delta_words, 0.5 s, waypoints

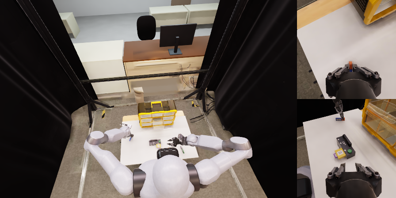R 164 1288 461, -63 74 22, 34 0 94, 33. L -233 1368 565, 9 97 24, 93 1 -37, 9. Camera 1383, -2 78 63, 100 3 0

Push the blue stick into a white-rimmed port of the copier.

R left 22 up 4 near 8 tipnear 5 cw 8 tipleft 5 close 1 L right 23 up 33 near 9 tipaway 1 ccw 2 tipright 5 close 9
